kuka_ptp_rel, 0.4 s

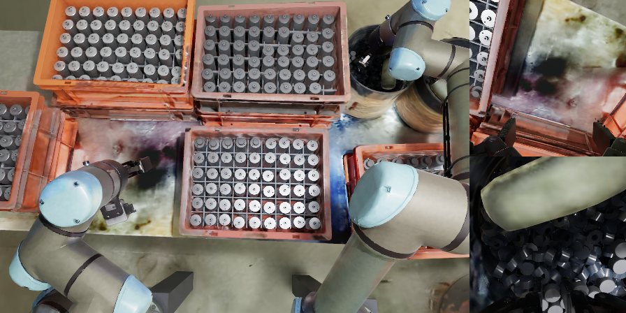R joints 73 -46 65 -113 -79 -72, 802 -346 88, 11 18 -98, -83 55 0, 23. L joints 58 -117 125 -111 -75 -48, 404 296 264, 33 12 -94, -33 94 0, 88. Camera 268 11 1013, 22 3 -97, 2 -100 -2

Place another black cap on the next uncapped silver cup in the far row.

R: PTP_REL {A1 0.23, A2 0.23, A3 -0.57, A4 0.63, A5 -0.65, A6 0.21}
R: GRIP(0.2)
L: GRIP(87.1)
